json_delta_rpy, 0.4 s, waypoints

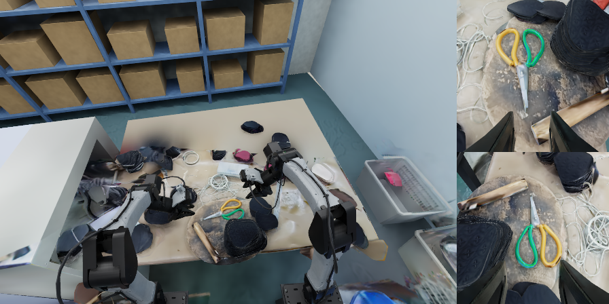R 336 -75 202, -10 70 -70, 99 15 1, 46. L 305 160 134, 4 -78 -63, -98 -16 13, 31. Camera -42 3 895, 65 -1 -76, -5 -100 -3

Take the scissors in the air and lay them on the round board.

{"right": {"position": {"x": 0.1, "y": 0.0, "z": 0.0}, "rotation": {"roll": -0.2, "pitch": 0.4, "yaw": 0.0}}, "left": {"position": {"x": 12.7, "y": 13.3, "z": 32.0}, "rotation": {"roll": -0.3, "pitch": -7.7, "yaw": -0.5}, "grip": 0.31}}
